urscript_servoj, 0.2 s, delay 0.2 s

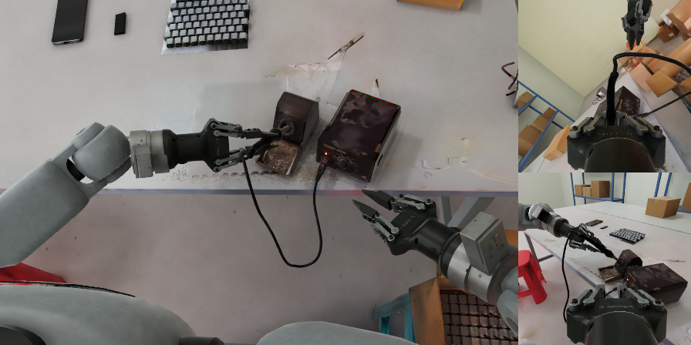R joints -35 -20 -56 123 60 27 -16, 314 -287 167, 63 63 -46, 70 -71 0, 21. L joints 49 -60 13 -96 12 -18 34, 437 -137 137, 21 -96 -20, -70 0 -72, 19. Camera 8 -219 856, 45 13 -88, 6 -99 -11
servoj([-0.6116, -0.3494, -0.9741, 2.1385, 1.0531, 0.4729, -0.2768]) # right
rq_move(202) # right
servoj([0.8611, -1.0471, 0.2205, -1.6708, 0.2027, -0.3106, 0.5850]) # left
rq_move(207) # left

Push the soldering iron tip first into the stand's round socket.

rq_move(200) # right
servoj([0.8438, -1.0699, 0.2276, -1.6185, 0.2106, -0.3344, 0.5814]) # left
rq_move(255) # left
